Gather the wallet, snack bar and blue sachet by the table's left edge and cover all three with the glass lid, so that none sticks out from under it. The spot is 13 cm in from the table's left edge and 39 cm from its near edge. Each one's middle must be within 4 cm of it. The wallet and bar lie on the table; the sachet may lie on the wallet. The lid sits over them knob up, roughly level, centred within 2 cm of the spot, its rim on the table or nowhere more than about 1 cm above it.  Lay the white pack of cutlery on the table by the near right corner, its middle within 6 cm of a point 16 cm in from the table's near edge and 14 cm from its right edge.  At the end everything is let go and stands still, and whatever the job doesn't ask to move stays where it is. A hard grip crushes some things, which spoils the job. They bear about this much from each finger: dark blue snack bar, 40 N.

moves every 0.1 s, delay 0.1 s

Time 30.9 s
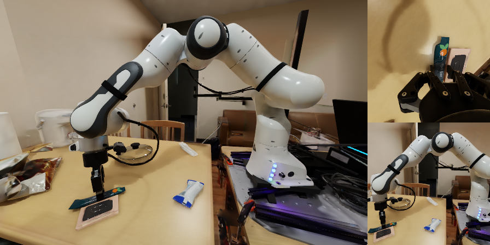C514 R423596343513597478551475418045e513464364

R512471502509498506534
R525461503518496510535
R553461503519492512532
R577464501517488512523
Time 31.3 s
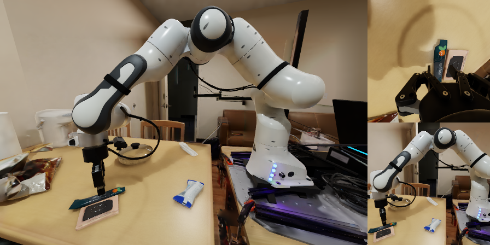C514 R424590345509599487554484418062e517457362

R596475503510486509513
R605483508506485507500
R607489511502485505500
R605491511500484504500
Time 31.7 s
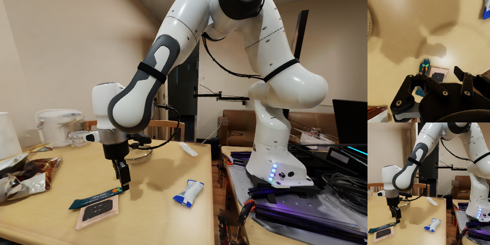C514 R448584345504600500565498424080e532440358

R603492509499482504500
R600491506499481504500
R595492505499481505500
R591493505498482505500
